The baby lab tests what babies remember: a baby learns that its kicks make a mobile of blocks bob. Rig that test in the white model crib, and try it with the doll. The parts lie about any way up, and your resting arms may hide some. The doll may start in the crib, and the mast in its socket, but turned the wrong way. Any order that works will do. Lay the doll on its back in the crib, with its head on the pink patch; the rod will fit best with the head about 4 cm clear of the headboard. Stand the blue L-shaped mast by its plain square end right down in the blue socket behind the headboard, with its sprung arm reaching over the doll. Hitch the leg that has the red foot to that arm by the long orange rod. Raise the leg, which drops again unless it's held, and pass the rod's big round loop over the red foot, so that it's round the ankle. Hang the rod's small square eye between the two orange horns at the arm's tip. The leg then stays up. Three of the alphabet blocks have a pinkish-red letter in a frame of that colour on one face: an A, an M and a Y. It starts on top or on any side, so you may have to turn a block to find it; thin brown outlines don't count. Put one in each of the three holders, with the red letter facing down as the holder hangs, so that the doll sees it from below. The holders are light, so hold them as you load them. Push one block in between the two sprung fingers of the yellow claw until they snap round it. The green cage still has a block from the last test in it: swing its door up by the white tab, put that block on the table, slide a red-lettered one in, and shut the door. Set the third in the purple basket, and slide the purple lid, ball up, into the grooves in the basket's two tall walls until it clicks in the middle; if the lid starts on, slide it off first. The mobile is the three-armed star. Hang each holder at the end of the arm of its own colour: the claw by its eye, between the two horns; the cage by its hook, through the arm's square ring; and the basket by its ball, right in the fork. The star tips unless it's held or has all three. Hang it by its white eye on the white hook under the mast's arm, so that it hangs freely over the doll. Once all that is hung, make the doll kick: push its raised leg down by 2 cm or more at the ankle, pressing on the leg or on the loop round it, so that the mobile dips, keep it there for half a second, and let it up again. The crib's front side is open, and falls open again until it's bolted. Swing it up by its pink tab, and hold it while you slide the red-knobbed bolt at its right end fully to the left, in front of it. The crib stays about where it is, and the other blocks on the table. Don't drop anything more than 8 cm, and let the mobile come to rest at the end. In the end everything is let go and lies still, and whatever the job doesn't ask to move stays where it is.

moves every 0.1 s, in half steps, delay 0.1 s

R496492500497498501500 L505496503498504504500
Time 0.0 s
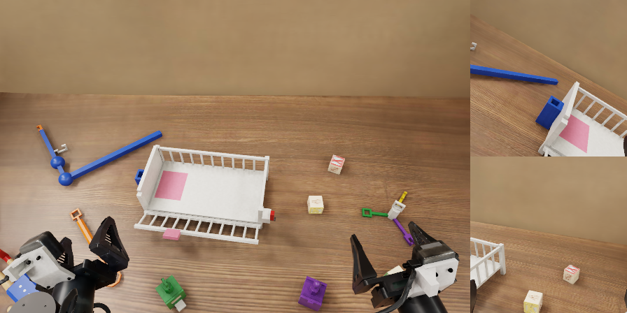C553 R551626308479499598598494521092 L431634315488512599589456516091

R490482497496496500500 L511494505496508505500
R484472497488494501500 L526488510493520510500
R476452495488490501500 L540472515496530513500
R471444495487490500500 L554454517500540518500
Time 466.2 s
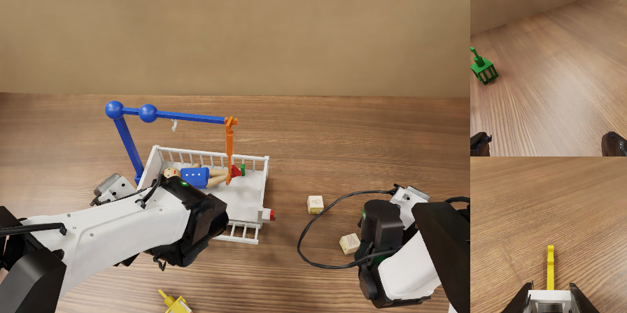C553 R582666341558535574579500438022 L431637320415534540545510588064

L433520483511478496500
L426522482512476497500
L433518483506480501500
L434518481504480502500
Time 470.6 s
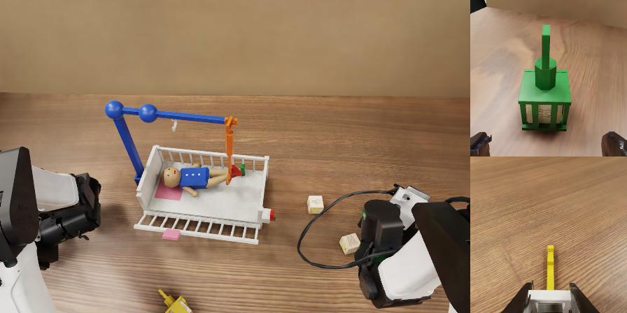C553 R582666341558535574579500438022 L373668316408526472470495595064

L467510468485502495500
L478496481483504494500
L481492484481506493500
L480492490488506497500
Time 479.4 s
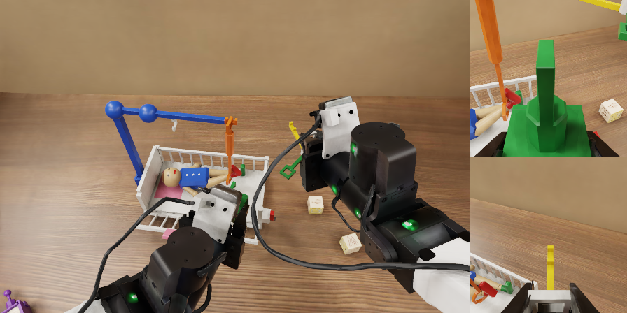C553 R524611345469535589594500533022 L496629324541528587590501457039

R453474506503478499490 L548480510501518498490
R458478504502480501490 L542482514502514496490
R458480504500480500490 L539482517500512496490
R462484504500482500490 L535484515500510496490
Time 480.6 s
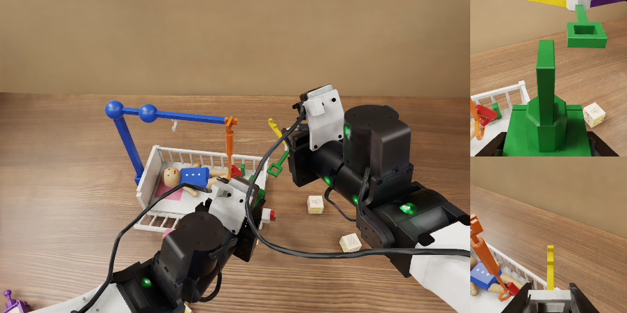C553 R517608345458536583589500545022 L502629326548528583586501450039

R478490505502490501490 L522484510500504496490
R482492505502492501490 L516488508
R488494503 L509494504
R493496501 L504500502
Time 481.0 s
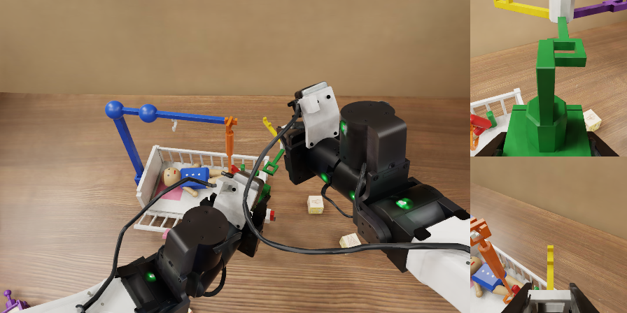C553 R514607346455536582587500549022 L504627327550527582586500448039

R497496501
R499496502
hold
hold
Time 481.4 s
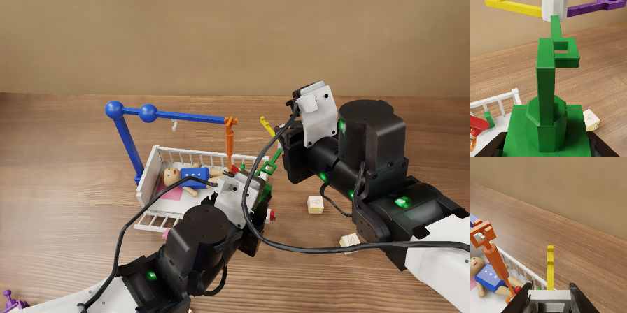C553 R514607346454535582587500549022 L505627327550527582585500448039

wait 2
L504504502
L510508503
L512508503500500500490
L512502503503500499490
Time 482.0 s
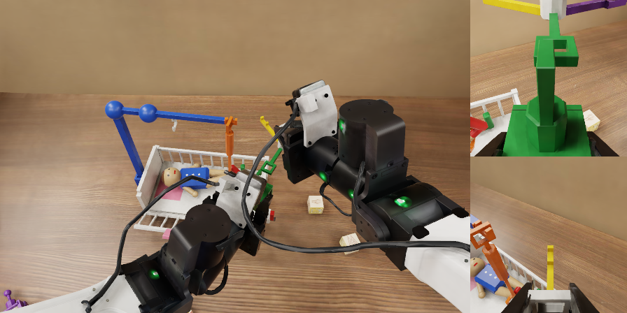C553 R514606346454535582587500549022 L506628328550527582585500448039

L513494504
L511494505504500497490
L508496502
hold
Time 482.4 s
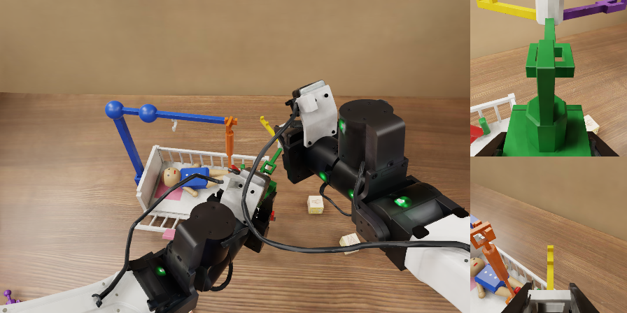C553 R514606346454535582587500549022 L507628329551525582585499448039

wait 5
L497500501
L494500504501498503490
L494500504
L494500504
L494500504
L494500504
L494500504
L494500504
L495500502
hold
hold
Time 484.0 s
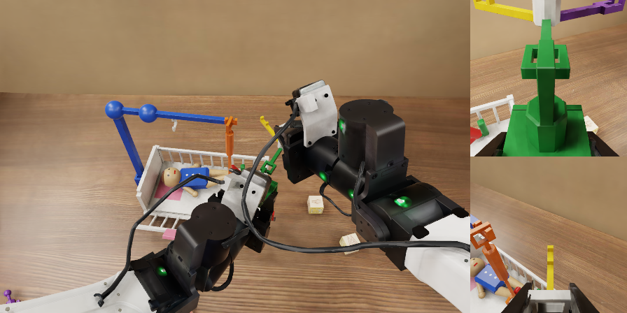C553 R514606346454535582587500549022 L507628329551525582585500447039

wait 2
L500500504
L504502511
L504502511
L507504512
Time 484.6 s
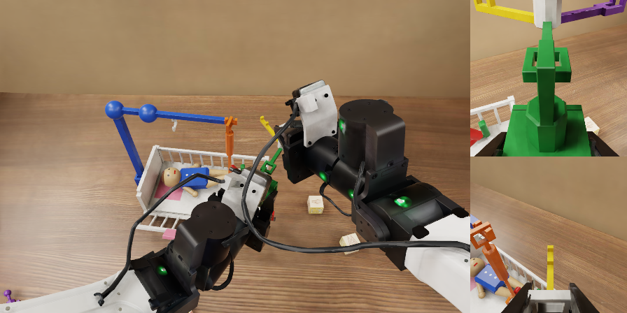C553 R514606346454535582587500549022 L507627330550525583585500448039

L509504513
L509502513
L506500510
L505500504
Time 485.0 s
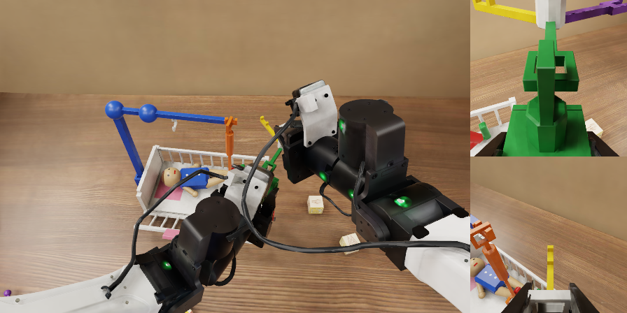C553 R514606346454535582587500549022 L508628332549526583586501449039

L505498503
L505500503
L505500503
L504500502
hold
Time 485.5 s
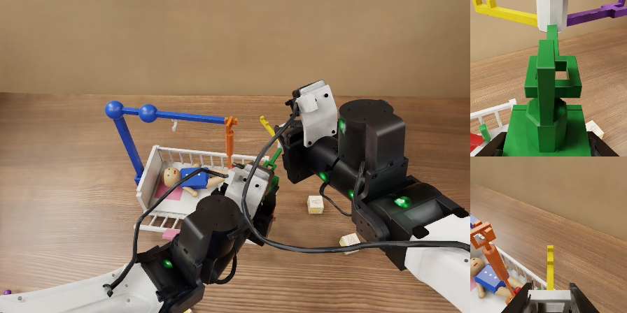C553 R514606346454535582587500549022 L508628332549525583586501449039

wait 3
L504506497
L506512496
L505516494496502503490
L503522493
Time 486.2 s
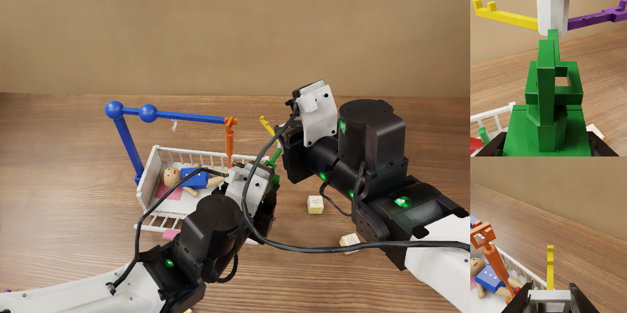C553 R514606346454535582587500549022 L509628333549524583586500449039

L503522495
L503518495499502502490
L503512493
L502512492
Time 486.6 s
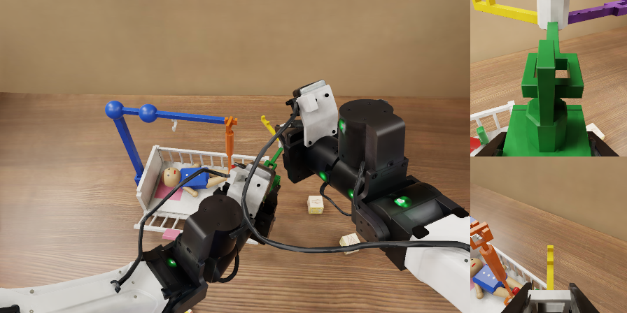C553 R514606346455535582588499548022 L509628333550524583586500449039

L500514491
L500514491
L500514491
L500514491
L500514491
L499514493
L498514495
L498514495
L498512495
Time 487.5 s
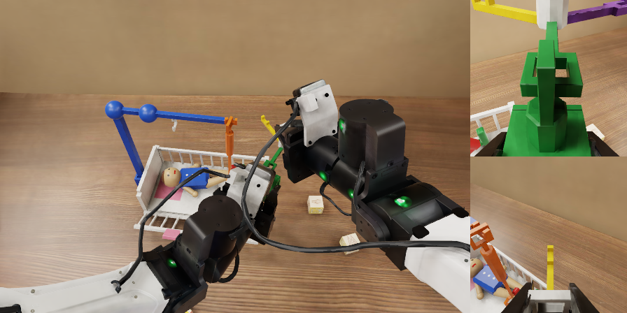C553 R514606346454535582587500549022 L509629333550524583586500449039

L500508496
L502504496
hold
hold
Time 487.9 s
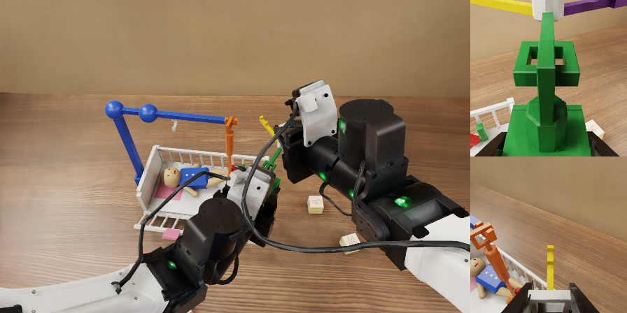C553 R514606346454535581587500550022 L509630332550525583586501448039

hold
hold
L498502499500498500520
L498502499500498500520
L497502501500498500514
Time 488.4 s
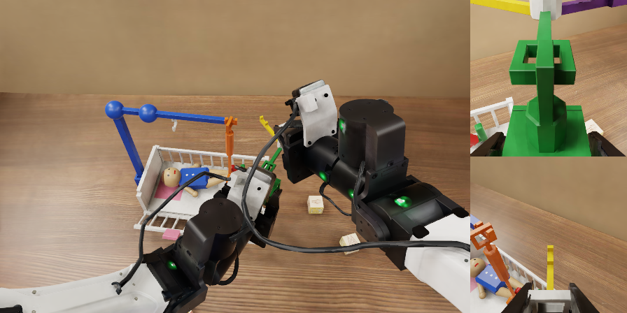C553 R514606346454535581587500550022 L509630332550525583585501448057

hold
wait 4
L492492489501500498500
L484486479502500496500
L485480480
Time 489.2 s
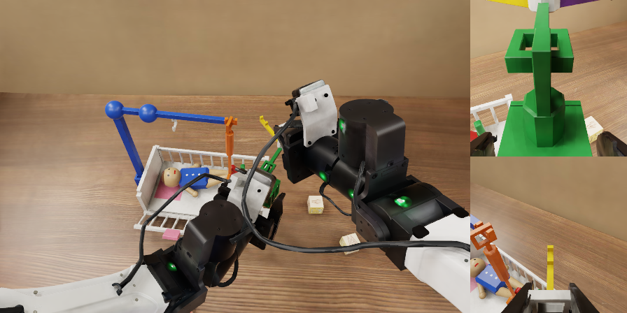C553 R514606346454535581587500550022 L508631330550526582585501448058

L485470480503500495500
L484474479
L484480479
L486480482
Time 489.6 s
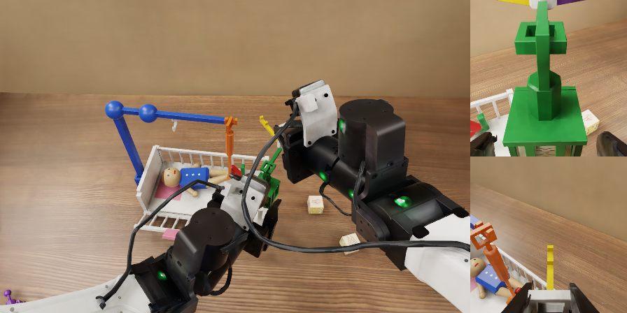C553 R514606346454535581587500550022 L506629327551525582585501447058

L487484485
L486486484
L486486482
L486486484499496497500
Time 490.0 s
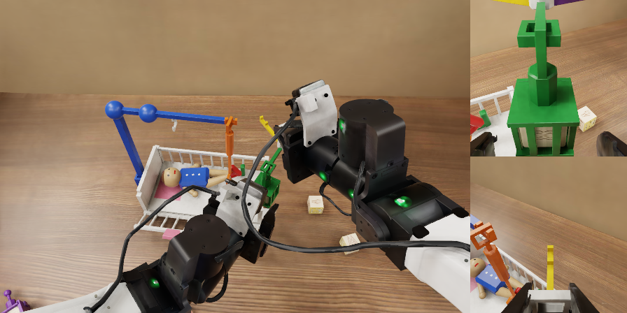C553 R514606346454535581587500550022 L505629325551525582585501447058

L486486487
L490486493
L493486497500496496500
L493490497
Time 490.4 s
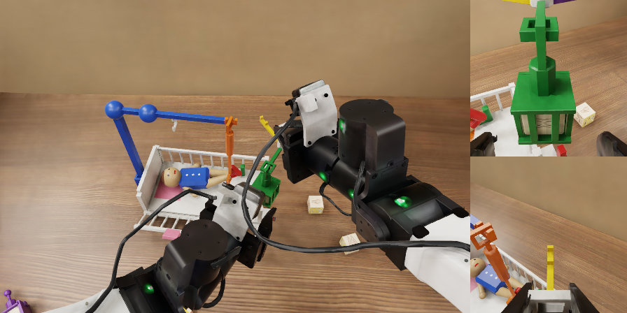C553 R514606346454535581587500550022 L504629323551526582585502447058

L495488497
L495488497
L496488498
L498494499
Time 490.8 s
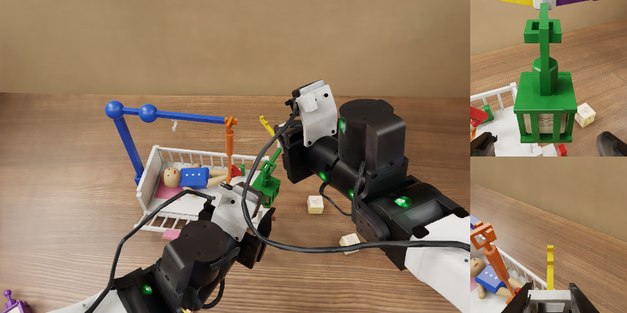C553 R514606346454535582587500549022 L504628323550526583585500448058

hold
hold
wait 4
L482490496499496497510
L465482494496492494510
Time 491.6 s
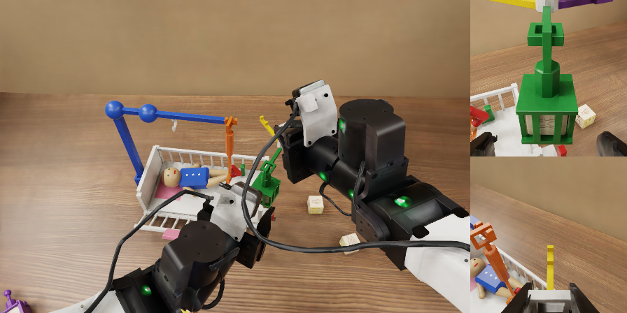C553 R514606346454535582587500549022 L503628323550526583586500448063

L439482488490486488505
L423492485484480488500
L439498493485482490500
L438506494483480489500
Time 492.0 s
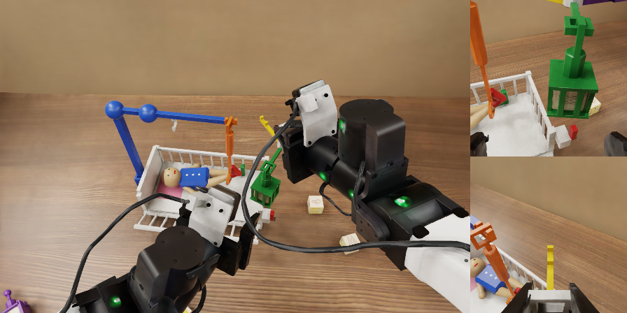C553 R514606346454535582587500549022 L493625319545530584589494454067

L430520493475478492500
L433516492478480491500
L433512492478478491500
L429520490475478492500
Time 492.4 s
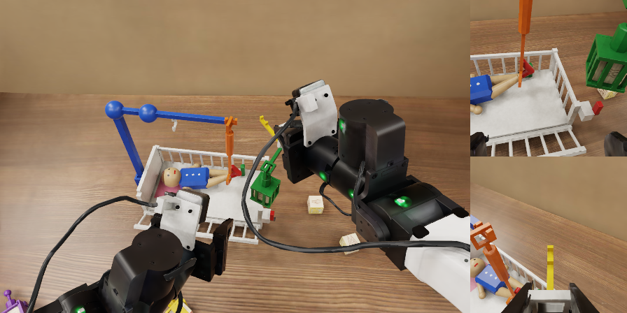C553 R514606346454535582587500549022 L482629316536542583593489465067

L435516491475480492500
L438510490477480489500
L439510488474482490500
L444502491477482489500
